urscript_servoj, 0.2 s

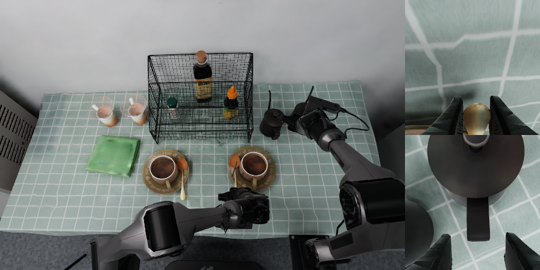R joints 4 97 -58 -25 33 49, 390 -312 101, 41 -19 -89, -43 -90 0, 36. L joints -76 127 -87 26 60 92, 184 -79 26, 38 14 -91, 1 99 15, 16. Camera 0 -2 873, 43 3 -90, -2 -100 -5
servoj([0.0690, 1.7014, -1.0163, -0.4300, 0.5723, 0.8520]) # right
rq_move(163) # right
servoj([-1.3190, 2.2091, -1.5198, 0.4488, 1.0499, 1.6053]) # left
rq_move(213) # left

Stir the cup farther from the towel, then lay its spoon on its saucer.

rq_move(164) # right
servoj([-1.3234, 2.2180, -1.5153, 0.4537, 1.0545, 1.6153]) # left
rq_move(255) # left
